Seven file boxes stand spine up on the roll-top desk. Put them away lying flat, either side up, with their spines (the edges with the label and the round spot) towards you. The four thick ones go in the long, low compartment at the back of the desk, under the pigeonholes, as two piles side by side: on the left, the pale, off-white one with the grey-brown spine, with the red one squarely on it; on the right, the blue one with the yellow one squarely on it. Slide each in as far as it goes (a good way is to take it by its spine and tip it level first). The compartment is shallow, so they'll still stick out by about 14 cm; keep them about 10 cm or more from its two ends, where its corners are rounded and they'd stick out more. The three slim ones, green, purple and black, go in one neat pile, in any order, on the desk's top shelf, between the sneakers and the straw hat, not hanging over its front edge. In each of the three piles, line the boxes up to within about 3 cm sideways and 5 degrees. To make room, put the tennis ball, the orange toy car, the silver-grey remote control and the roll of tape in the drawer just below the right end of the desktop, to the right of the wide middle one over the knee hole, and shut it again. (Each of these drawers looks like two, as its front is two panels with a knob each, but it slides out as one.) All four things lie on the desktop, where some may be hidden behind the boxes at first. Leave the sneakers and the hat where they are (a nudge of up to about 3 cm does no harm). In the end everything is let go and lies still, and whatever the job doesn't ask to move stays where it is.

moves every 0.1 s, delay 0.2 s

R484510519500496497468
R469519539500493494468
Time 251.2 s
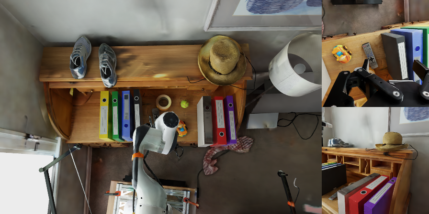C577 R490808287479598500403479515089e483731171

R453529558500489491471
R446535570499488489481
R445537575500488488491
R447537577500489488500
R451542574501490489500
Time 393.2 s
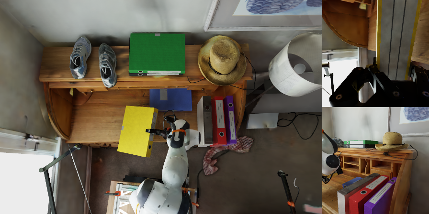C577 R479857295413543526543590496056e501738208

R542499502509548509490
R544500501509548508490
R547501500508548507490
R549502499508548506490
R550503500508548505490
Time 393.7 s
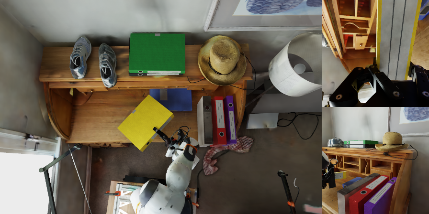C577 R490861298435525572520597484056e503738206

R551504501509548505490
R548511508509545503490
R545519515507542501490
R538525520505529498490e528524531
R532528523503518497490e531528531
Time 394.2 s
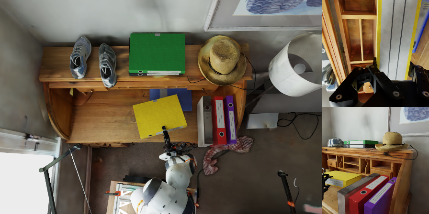C577 R505865303481514597500599485056e507740209

R526519518501510496490
R525509511501508495490
R522500504501507495490
R519494498501506495490
R517491496501506495490
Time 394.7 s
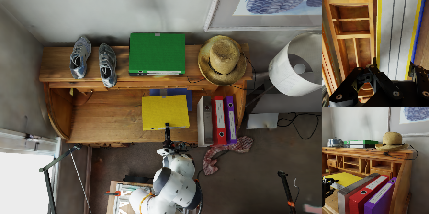C577 R508875310492513599497599486056e516748218

R516490496501506494490
R513489495501504495490
R508490495501503497490
R503491495
R500494495
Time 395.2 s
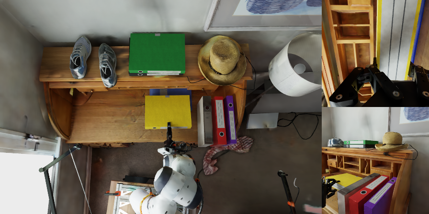C577 R513874310497513599500599487056e516748218

R498497496
R498499498
hold
hold
hold
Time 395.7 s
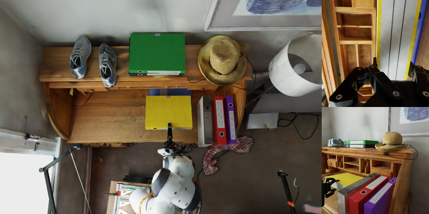C577 R513872309498513599501599487056e516748218

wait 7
R507518504503499500490
R513534508506498501490
R517542514505497500490
R517547519503497499490
R511539535502497498490
R505526550502497498490
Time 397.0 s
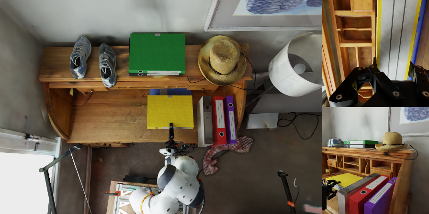C577 R517879311498509600499600491056e521754222

R499515564502496497490
R496511572500497497490
R495511563498498498490
R496513550498498499490
R499513529
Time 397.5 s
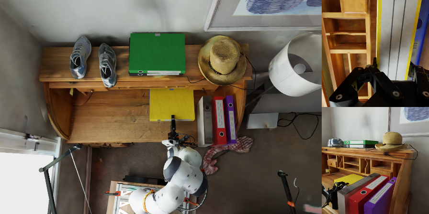C577 R518884331497505600500600495056e526765230

R503514514
R505513505497500500530
R505510502497500500530
R505508502497500500530
R504508501497500500522
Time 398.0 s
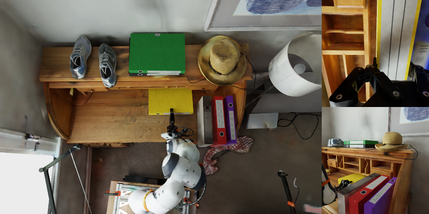C577 R517885338496505600501600495064e526768234

R503508500497500500513
R502507499
R501505499
R500504499
R499503499
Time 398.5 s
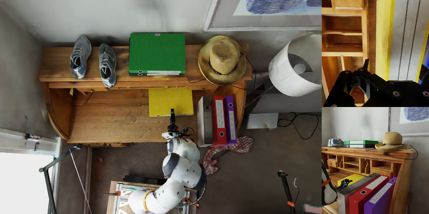C577 R518886338496507600501600493086e526768234

R498502499
hold
hold
hold
R500499483
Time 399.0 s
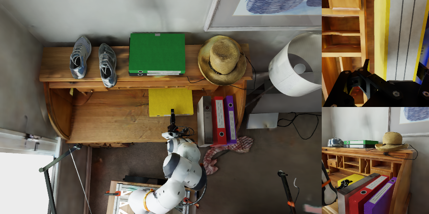C577 R518887338496508600500600492086e527769234

R501499465
R500499451e510489481
R500496441e510487478
R499488451
R496481464502499497500
R493464481502499497500
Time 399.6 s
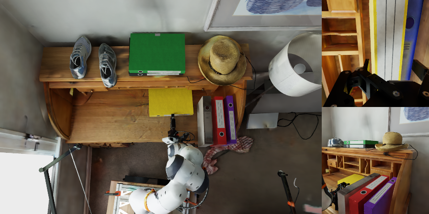C577 R519891325497509599498600490086e529767230

R490449492503498497500
R489451509503498497500
R492461521
R495478533
R496491542
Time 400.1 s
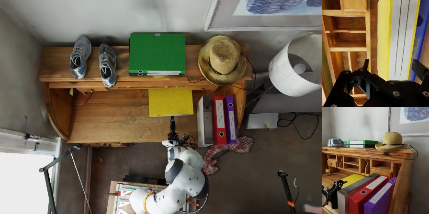C577 R518880326495506600501600494086e527762227

R497498543
R497501541
R498503534
R499504527
R500504519e504509506
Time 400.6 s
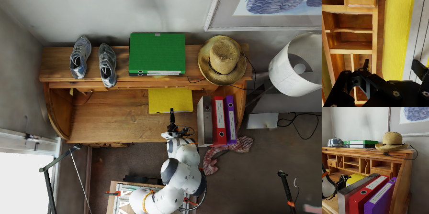C577 R517877340495507600502600493086e524761229

R500504514e505508504
R500503509
R501502506
R501502503
R501501502
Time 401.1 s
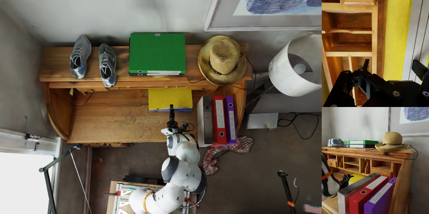C577 R516877344494507600501600493086e525764231

R501501502
R501501502
R501501502
hold
hold
hold
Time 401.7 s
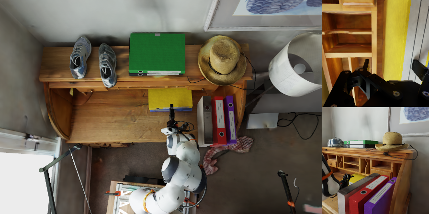C577 R516878345495507600500600493086e525764231

hold
hold
hold
hold
R500493481
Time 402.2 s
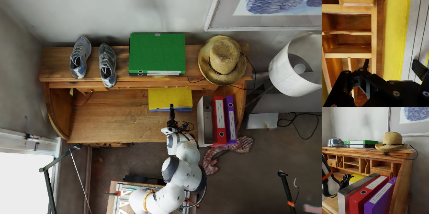C577 R517878345496507600501600493086e525763230

R500486462
R493473450500495488500
R486458442501490476500
R481449455503482464500
R479445468505476456500
R482449480506473451488
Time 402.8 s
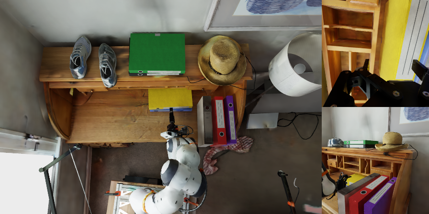C577 R515874335492509599519598492086e522757226

R485456487506471449488
R488462491506470449490
R491466494507470449500
R496469496508470449500
R499472496509469450500
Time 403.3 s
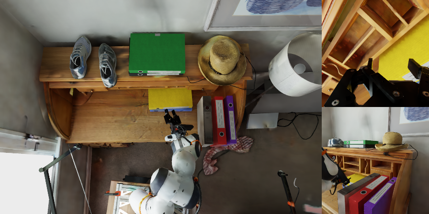C577 R511858333466514593573567517074e512746217

R504476494511468451500
R508479493512467452500
R513482490513466454500
R516485489513464456500
R520488486513463457500
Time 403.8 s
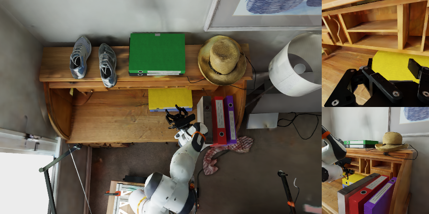C577 R514848334446529579583508555074e507742213

R523489485513462458500
R525489481513460460500
R527490479513458461500
R531491476511457463500
R534492474510456463500
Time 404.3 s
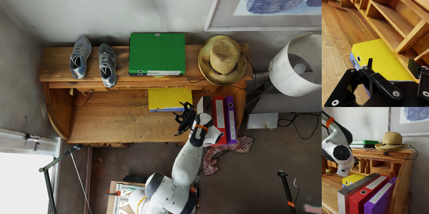C577 R524842331437552559539456581074e508742212

R538493473507455464500
R540494472506455464500
R543494471503454465500
R546493471502454465500
R550492470499454465500
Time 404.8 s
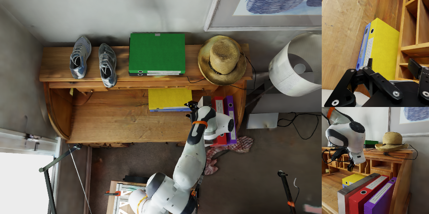C577 R539837325446576536467442574074e508742212

R552490470497454465500
R555489470494453465500
R557488470493453465500
R558495471490455467500
R558503472489458469500
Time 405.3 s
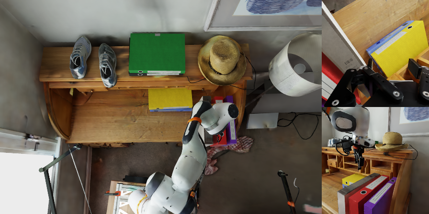C577 R558832319475596515411471535074e508742213

R543527477490471478500
R528548483492483487500
R516546484493492494500
R510535483494496496500
R508517482494498497500
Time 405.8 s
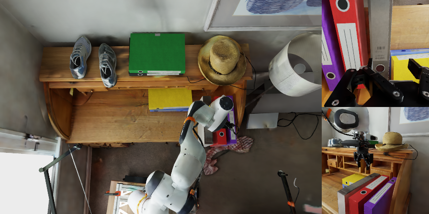C577 R571838317497600505400497501074e509743215

R507505482495499497500
R506501482495500497500
R506501482495500497500
R504501483496500498500
R500501486496501499500
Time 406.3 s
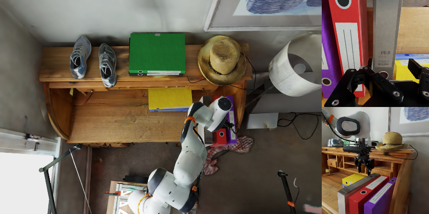C577 R573842316499600503400499499074e510745217

R497500489
R496499493
R497499497
R498500499
hold
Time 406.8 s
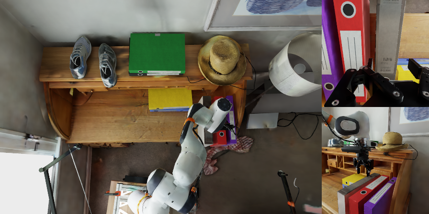C577 R573843312500600500400500498074e509744216

hold
hold
hold
hold
R502513502
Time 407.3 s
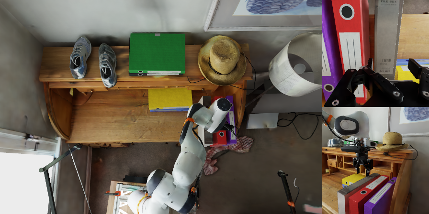C577 R573843312500600500400500499074e509744216

R503525503
R504533503
R505536505
R505536507
R505535507
R505529507503499499500
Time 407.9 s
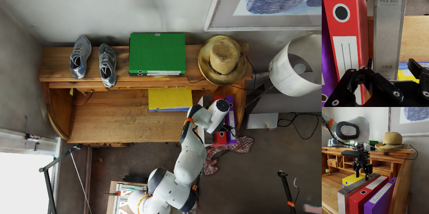C577 R573853311498600498400498500074e511746218

R505525507503500499500
R505514507503500499500
R505506507503500499500
R505502507503500499460
R505501507503499498460
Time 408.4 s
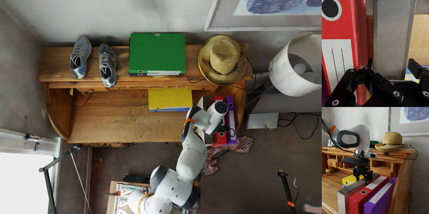C577 R573859311498600498400498500074e513747220

R505501507502499499460
R504501506502499499460
R504502505502500499460
R504502505502500499460
R503502504502500499460
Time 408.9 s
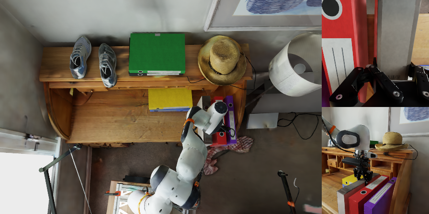C577 R573859311499600499400499499056e513747220

R502502502
R501502501
hold
hold
hold
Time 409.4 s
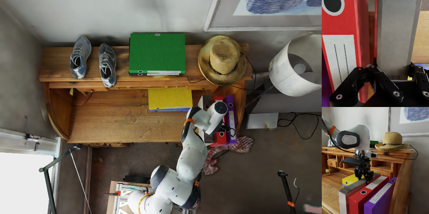C577 R574859313500600501400500500056e512747219

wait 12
R498482493
R497463486
R494442479
R489422472
R483410467500500501490
R478406464
R473409463500501501490
R470413463500501500490
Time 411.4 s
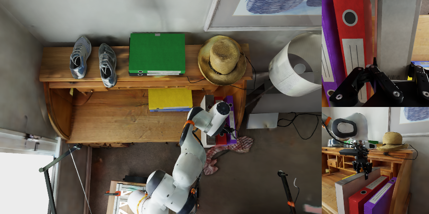C577 R575839307503600501400503501056e506741212

R461419466498501497490
R454424468496502495490
R441437475493503488490
R433448481489505481490
R428469488488506474490
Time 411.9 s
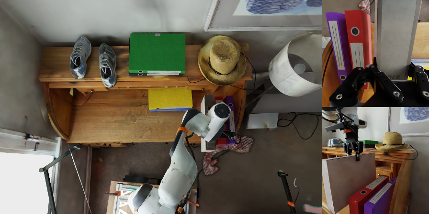C577 R565813299508600501400508501056e494734200

R429486493488506470490
R433503496491504468490
R438513497493503467490
R442520498496500467490
R445522500499497466490
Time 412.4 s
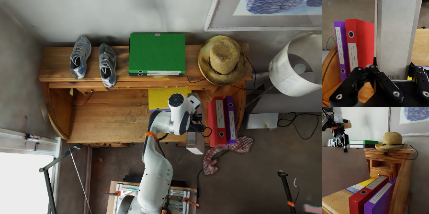C577 R538812302541591489409541500056e482732195

R447523501503493468490
R447524503505490469490
R447523501507486472490
R446522499508483473490
R445519496509480476490
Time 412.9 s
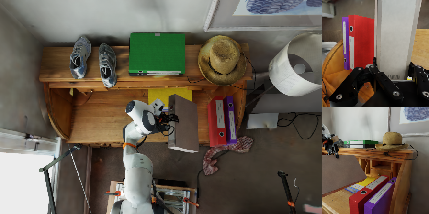C577 R514827303571570496430571491056e476732196

R445515494510478477490
R445510492511476480490
R445506491512474482490
R445502490512473484490
R446498489512472485490e487498478
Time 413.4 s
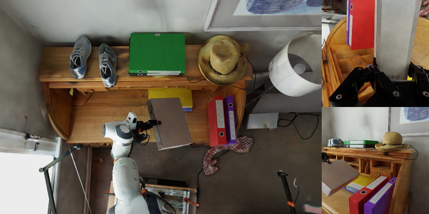C577 R489841301581552526452585478056e472733196

R447493489512471486490e488498475
R446490490512471487490
R446488493513470488490
R447486495513470490490
R446485497514470491490
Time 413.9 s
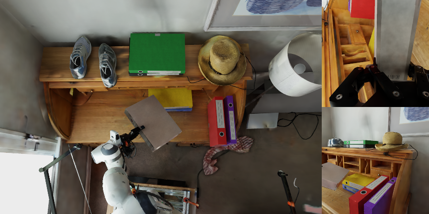C577 R465849296569541560473591469056e469733193

R445484498514470492490
R444484499514470492490
R442486499514469494490
R442489500514469495490
R442492500514469496490
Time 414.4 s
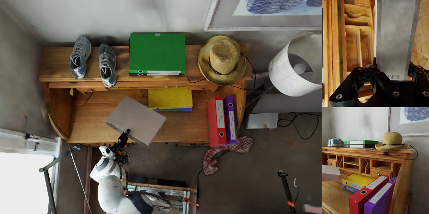C577 R443852292541531586493595469056e467733192

R444499501514469498490
R445505502513470501490
R461521514510476504490
R476535526507483507490
R498545547505494508490
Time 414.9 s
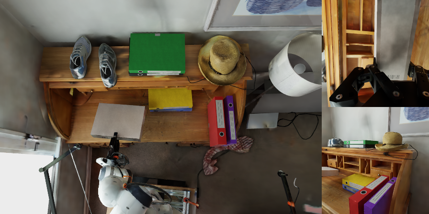C577 R423859288502524597509597476056e468736204

R512552564504503508490
R515547566504507507490
R514541562505507506490e510555571
R506521547507505504490e503537543
R499500534508503503490
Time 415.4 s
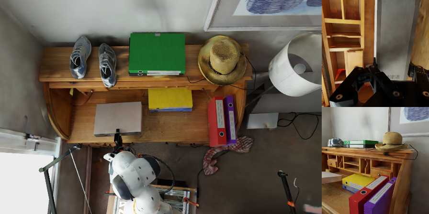C577 R427881301495528596504596473056e473749232

R492483525510501502490
R489473522511500502490
R492471520510500502490
R494471521510501502490
R496475518509501502490
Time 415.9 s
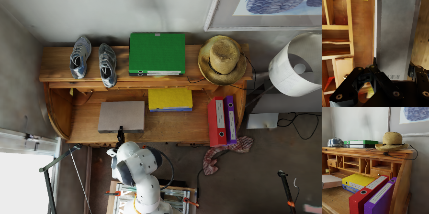C577 R428888305497528596503596472056e474757241

R498481512506501501490
R499488505504500501490
R500494500
R501497498
R502500497
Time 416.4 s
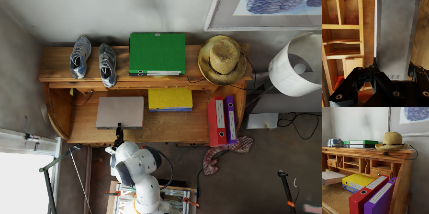C577 R427882310497520598502598480056e473757241

R502501497
R502501497
R502500497
R502500498
hold
